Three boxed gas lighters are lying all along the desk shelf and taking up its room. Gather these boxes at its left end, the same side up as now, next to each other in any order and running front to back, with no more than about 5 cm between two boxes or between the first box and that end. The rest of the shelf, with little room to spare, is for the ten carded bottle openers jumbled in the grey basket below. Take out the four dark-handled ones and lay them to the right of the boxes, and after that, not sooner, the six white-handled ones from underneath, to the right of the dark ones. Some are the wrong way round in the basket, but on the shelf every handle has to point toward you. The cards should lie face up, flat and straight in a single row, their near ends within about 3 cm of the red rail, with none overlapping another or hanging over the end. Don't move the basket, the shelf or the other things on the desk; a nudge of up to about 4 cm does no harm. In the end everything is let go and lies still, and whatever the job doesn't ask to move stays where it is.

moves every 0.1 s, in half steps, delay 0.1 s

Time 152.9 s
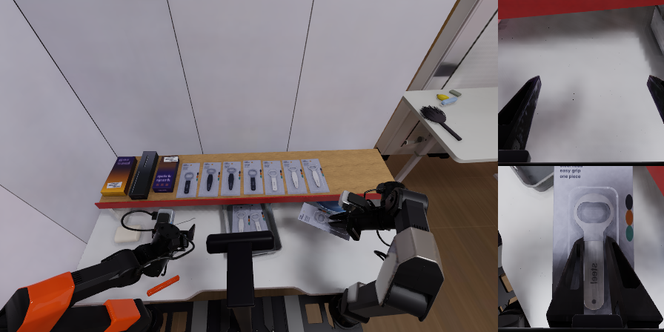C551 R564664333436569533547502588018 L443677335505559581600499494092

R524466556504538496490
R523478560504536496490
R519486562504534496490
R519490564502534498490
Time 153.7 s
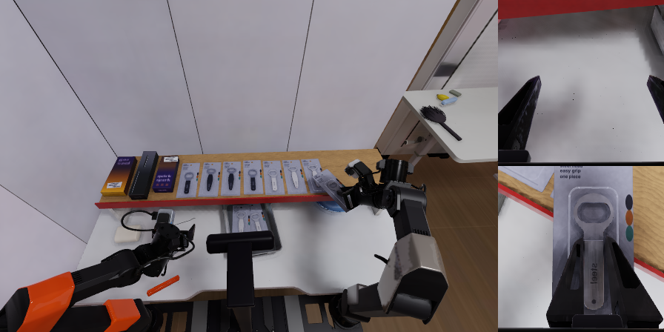C551 R575657356467570563588499548018 L443677335505559581600499494092

R518508572498532500490
R518512574498534500490
R518520574498534500490
R516524574498532500490
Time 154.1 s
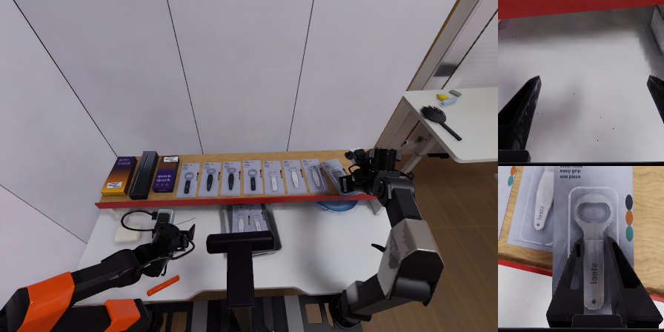C551 R580657369485571569598500522018 L443677335505559581600499494092

R511536561498526500490
R506546549498520500490
R500556526498508500490
R495564510
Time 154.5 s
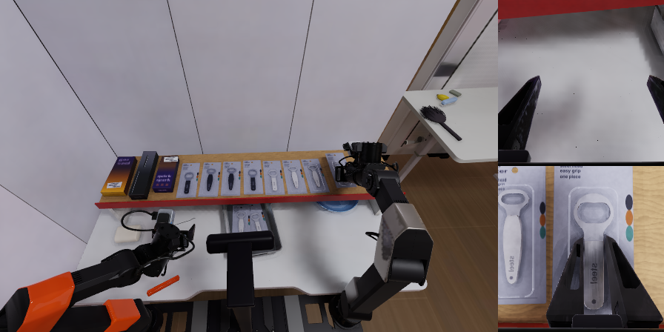C551 R584662380498570571600499504018 L443677335505559581600499494092

R496552502
R496534500
R496516502500500502515
R496508500498500502515
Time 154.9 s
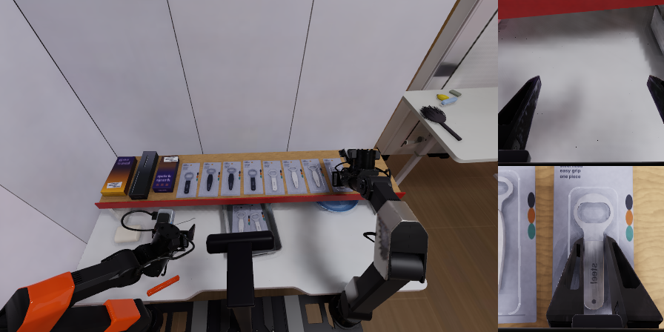C551 R584670380498571570600499504018 L443677335505559581600499494092

R496508500498500500512
R496506500
R496504500
R496506500
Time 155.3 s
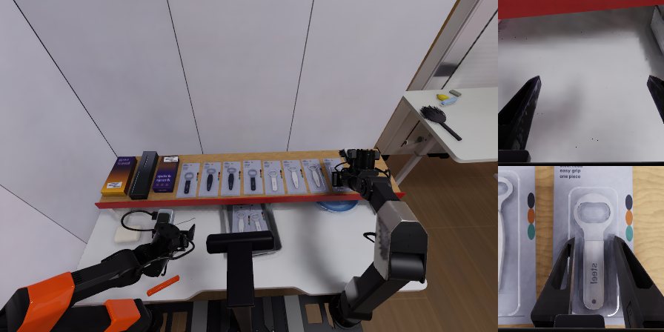C551 R584670381498571571600499504031 L443677335505559581600499494092

R496506500
R496490494
R499476488
R502452480
R502428478
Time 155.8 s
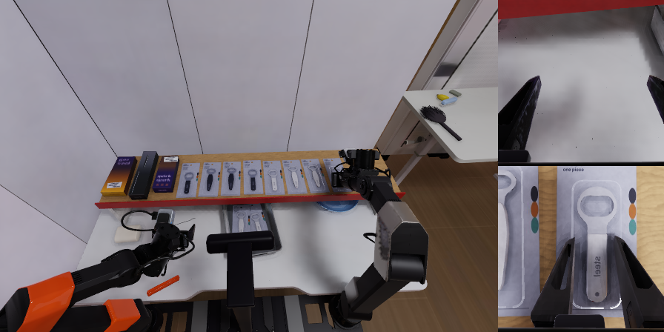C551 R583670378498573568600500504031 L443677335505559581600499494092

R503440488506500500500
R504468498506500500500
R504492500
R504498500
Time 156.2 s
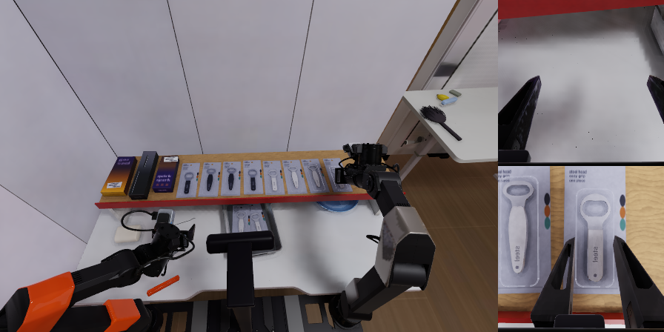C551 R583661376497571570600500504031 L443677335505559581600499494092

R504498500
R504498500
hold
hold
hold
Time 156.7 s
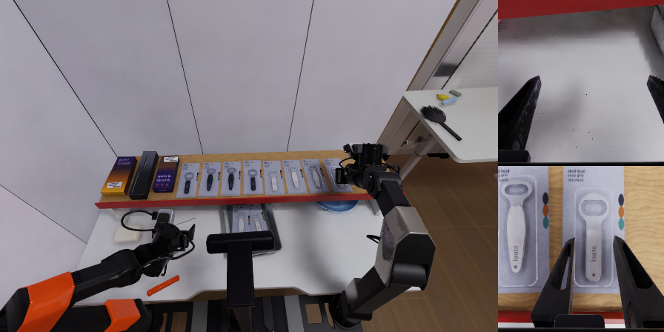C551 R583661376498571570600500504031 L443677335505559581600499494092

hold
R479496484502500500540
R456494468504500500540
R437490457504496500540
R433486455506494500528
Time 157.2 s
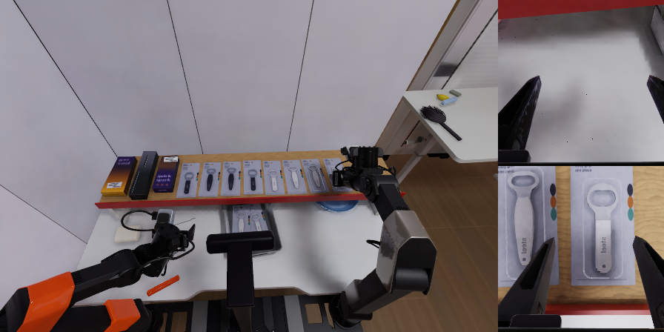C551 R579661373498572570600500503071 L443677335505559581600499494092

R433486455506494500516
R431490454506494500505
R431490454506494500500
R429492454506494500500
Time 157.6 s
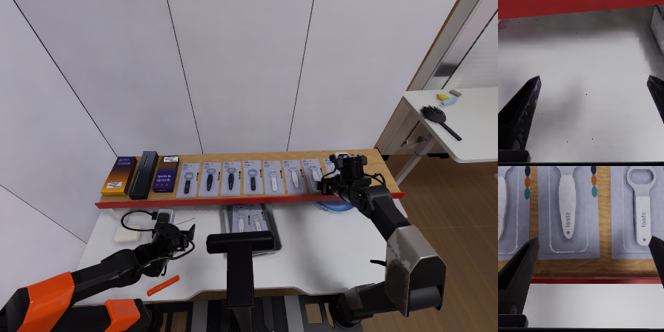C551 R567660364498569572600500503092 L443677335505559581600499494092

R429494454506494500500
R427498454506492500500
R429506454504492500500
R429510454502492500500
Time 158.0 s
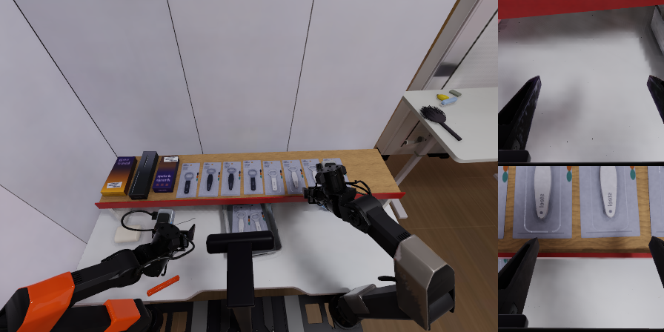C551 R555659357497566575600500503092 L443677335505559581600499494092

R427518458502490500500
R427522462504490500500
R428528468502490498500
R428532470502490498500
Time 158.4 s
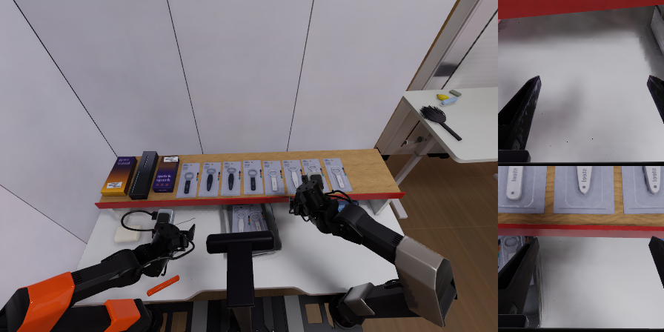C551 R545662350495565576600501505092 L443677335505559581600499494092

R428538476502492498500
R428542478502490498500
R429544484502490498500
R431546486502492498500
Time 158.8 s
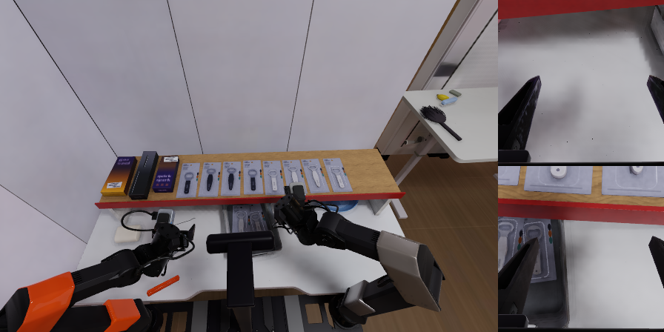C551 R531668346491562578599501510092 L443677335505559581600499494092

R433548489502492498500
R433550489500492498500
R435550491500492498500
R433548491502492496500
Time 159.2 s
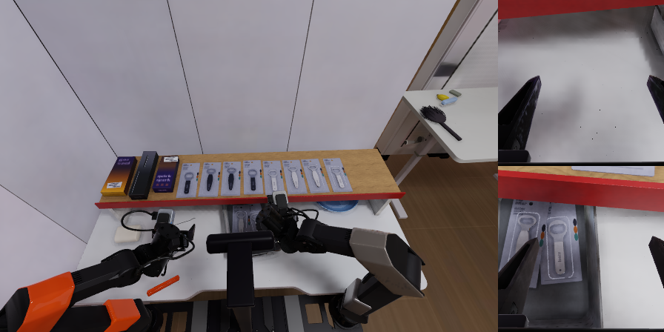C551 R518676345488561579599502514092 L443677335505559581600499494092

R456534493502496496500
R462532493500496498500
R462528495502496500500
R460528495
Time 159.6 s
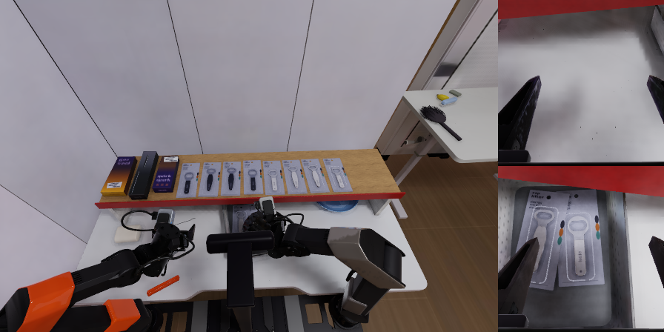C551 R511680345486560579599501516092 L443677335505559581600499494092

R474524494
R478518494500496498500
R478514496
R478512496
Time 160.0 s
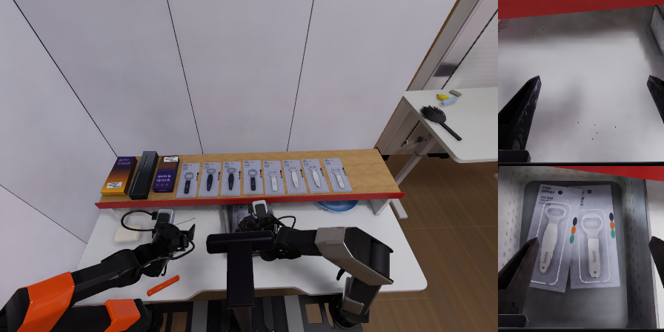C551 R507684344485560579598500518092 L443677335505559581600499494092

R480514496
R480512496502498500500
R480508498
R482508497
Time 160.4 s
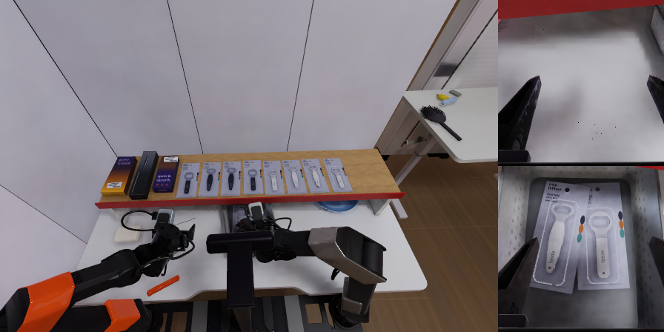C551 R504687344485559579598500519092 L443677335505559581600499494092

R484508497502498500500
R488504497
R492502497
R496500498
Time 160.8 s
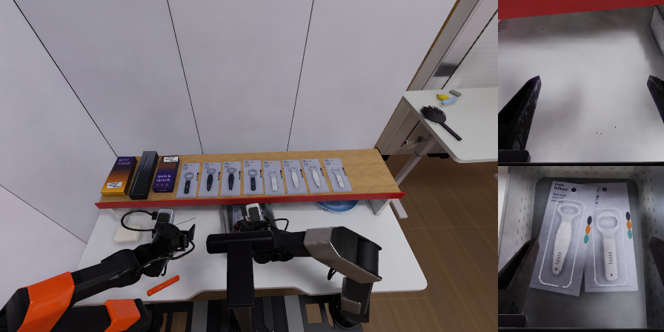C551 R502688344484559579598500519092 L443677335505559581600499494092

R496500498
R496500498
R496498498
hold
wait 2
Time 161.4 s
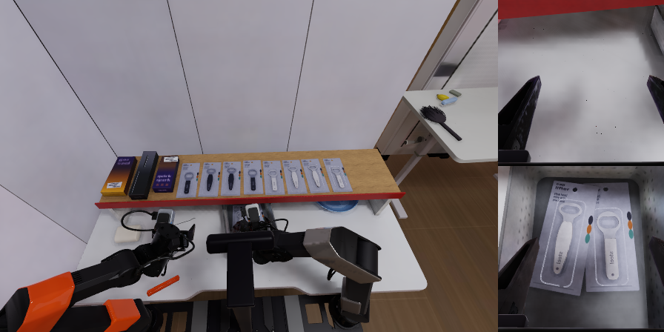C551 R502688344484559580598500520092 L443677335505559581600499494092

hold
R488520505496494500460
R475538512492486497460
R470554518491484493461
R474562522491488491480
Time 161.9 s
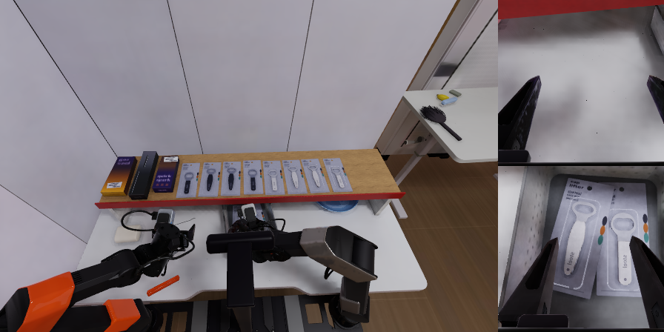C551 R496692345477561576596500528047 L443677335505559581600499494092

R474562520491488493492
R472560520489486493500
R485556517493492493500
R497554512
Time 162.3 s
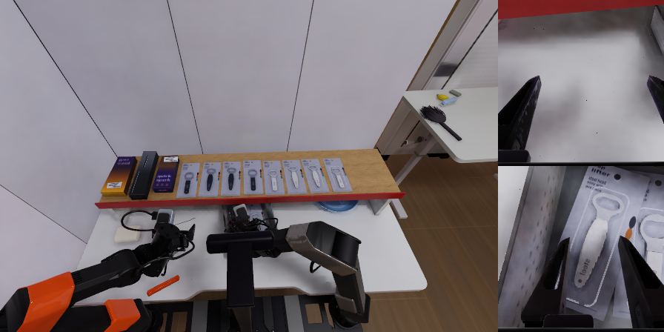C551 R491701347473566571593499536039 L443677335505559581600499494092

R502540506
R506530502
R506516502498500498460
R504506502498500500460
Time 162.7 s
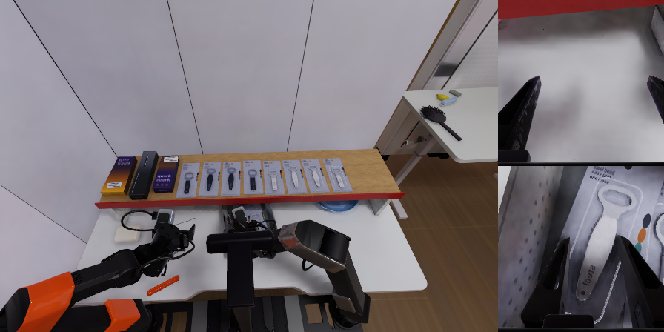C551 R490707348474566570593498537024 L443677335505559581600499494092

R504506502498500500476
R506504502500500498482
R506506500500500498482
R506506500498500498482
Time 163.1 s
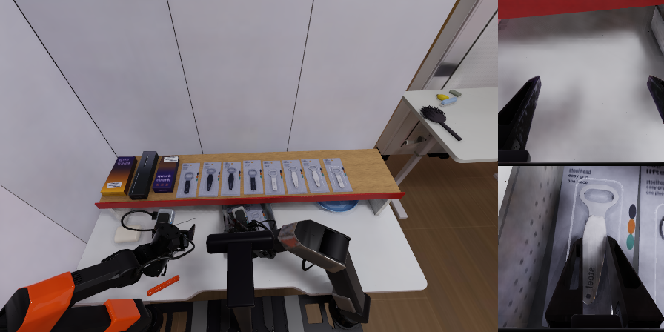C551 R490707349473566570593499537018 L443677335505559581600499494092

R504476502
R504448502
R500410500
R494376504504500506490
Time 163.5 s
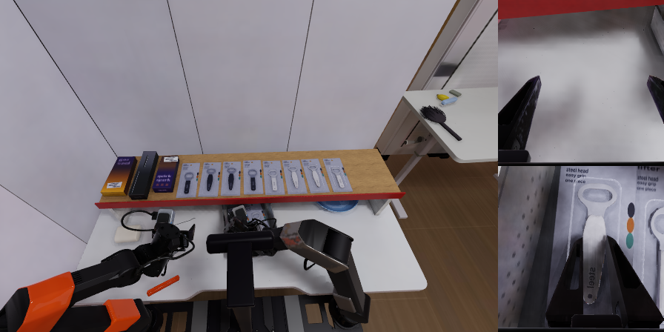C551 R493703348478570568593494537018 L443677335505559581600499494092

R488402505505500510490
R490446503505500510490
R496484500
R498496498
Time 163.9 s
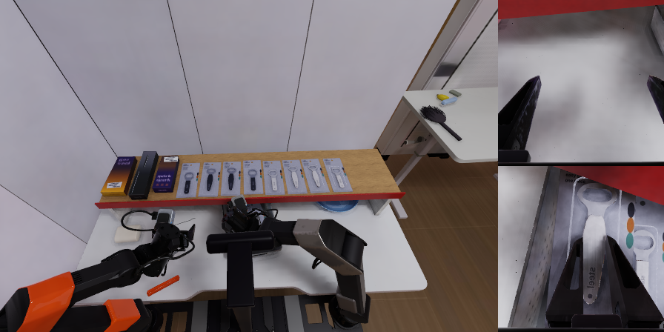C551 R491690349474567570593498537018 L443677335505559581600499494092

R498496498
R498496498
R498496498
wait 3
R519494483500504500490
R541492465
R552486454500504500490
R556480452500506502490
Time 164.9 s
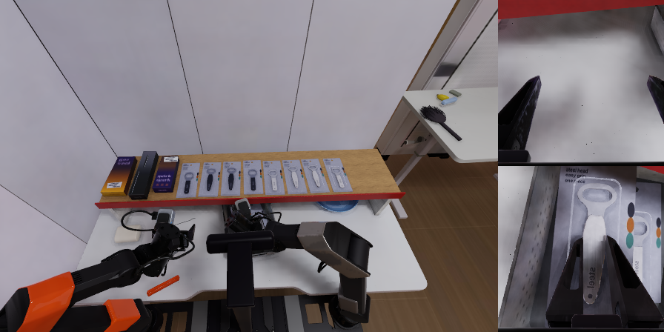C551 R497690344477568570594497534018 L443677335505559581600499494092

R556478454502506504490
R556478454502506502490
R556476454500506502490
R556474456500504502490
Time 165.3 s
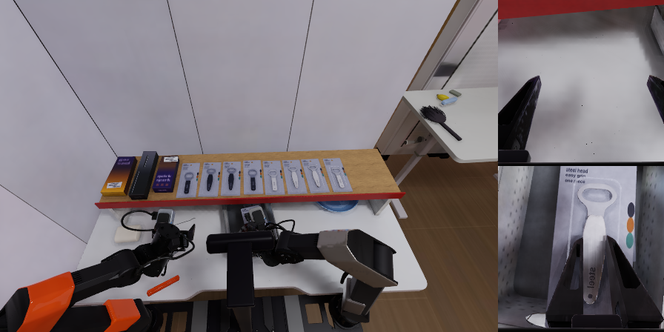C551 R507688336480568571595498530018 L443677335505559581600499494092

R557472460502504502490
R559470463502506502490
R559464469502506504490
R556458472502504504490
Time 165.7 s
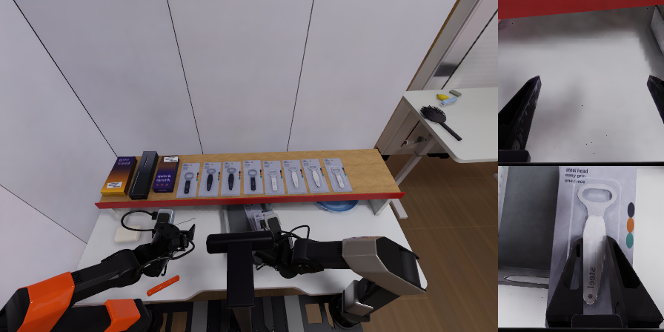C551 R520684328483568571597498525018 L443677335505559581600499494092

R558452481502504504490
R557450489502504504490
R556446496504506504490
R556444500504506506490
